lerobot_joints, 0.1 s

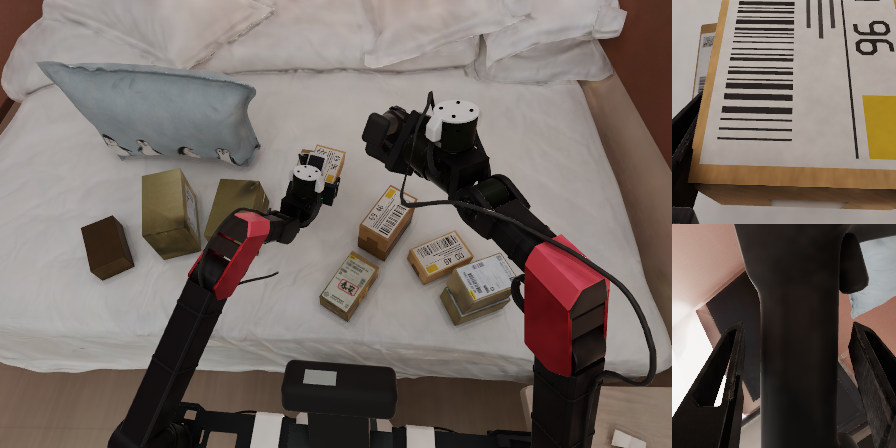R joints 29 119 -113 7 2 123, 507 -48 430, 81 51 -27, -50 37 -79, 44. L joints -25 148 -100 -28 15 1, 608 93 151, 90 -15 -40, -21 -97 -9, 78. Camera 3 -6 919, 52 6 -85, 8 -100 -2
{"right_j1.pos": 29.4, "right_j2.pos": 119.1, "right_j3.pos": -113.1, "right_j4.pos": 7.1, "right_j5.pos": 2.5, "right_j6.pos": 122.5, "right_grip.pos": 44, "left_j1.pos": -24.9, "left_j2.pos": 148.4, "left_j3.pos": -99.8, "left_j4.pos": -27.6, "left_j5.pos": 14.5, "left_j6.pos": 0.6, "left_grip.pos": 77}

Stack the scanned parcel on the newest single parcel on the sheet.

{"right_j1.pos": 29.4, "right_j2.pos": 119.1, "right_j3.pos": -113.1, "right_j4.pos": 7.1, "right_j5.pos": 2.5, "right_j6.pos": 122.5, "right_grip.pos": 0, "left_j1.pos": -22.3, "left_j2.pos": 152.7, "left_j3.pos": -107.0, "left_j4.pos": -24.5, "left_j5.pos": 14.2, "left_j6.pos": -0.6, "left_grip.pos": 37}
